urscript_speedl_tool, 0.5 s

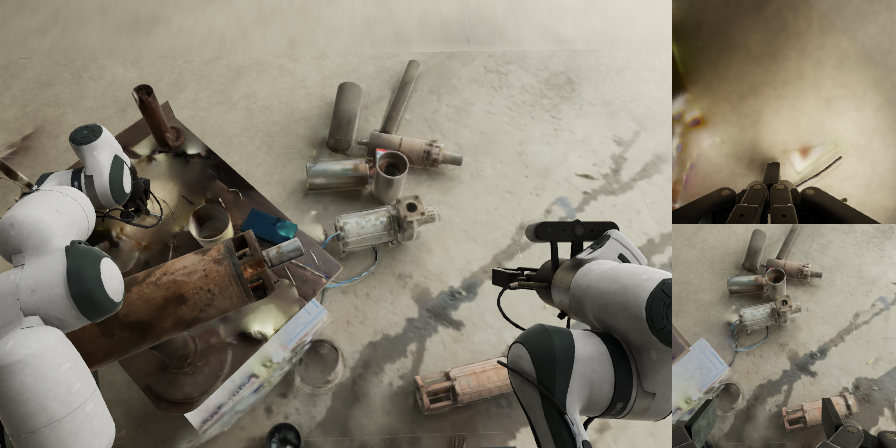R 341 767 288, -3 88 47, 100 2 2, 89. L -515 1145 606, 0 100 1, 26 -1 97, 2. Camera 1158, 1 90 45, 100 -1 0

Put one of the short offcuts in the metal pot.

speedl(in_tool([0.000, 0.000, 0.000, 0.00, 0.00, 0.00]), a=5) # right
rq_move(2) # right
speedl(in_tool([-0.045, -0.003, -0.151, 0.00, 0.01, 0.06]), a=5) # left
rq_move(255) # left
